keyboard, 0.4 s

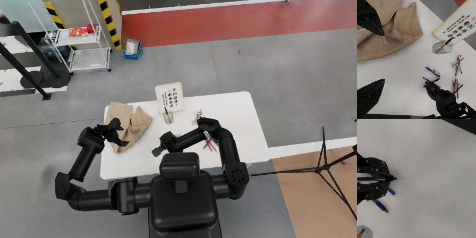R -82 1416 544, 2 97 22, -59 -17 79, 9. L -364 1269 566, 51 82 28, 47 0 -88, 95. Camera 1437, -2 88 48, 100 2 0

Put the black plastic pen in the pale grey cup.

R> r13 x9
